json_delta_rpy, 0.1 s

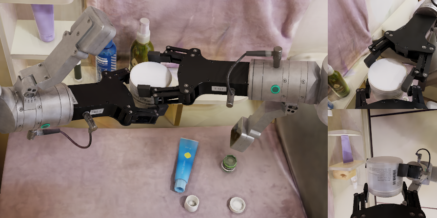R 437 153 337, 24 95 -20, -97 24 0, 61. L 436 161 293, 42 -84 -33, -89 -45 0, 62. Camera -5 206 809, 62 -10 -78, -5 -99 9

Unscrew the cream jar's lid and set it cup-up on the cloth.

{"right": {"position": {"x": -5.0, "y": 0.8, "z": 1.2}, "rotation": {"roll": 0.0, "pitch": 0.1, "yaw": 4.6}, "grip": 0.27}, "left": {"position": {"x": -4.9, "y": 0.6, "z": 1.4}, "rotation": {"roll": 0.0, "pitch": 0.0, "yaw": -3.8}, "grip": 0.29}}
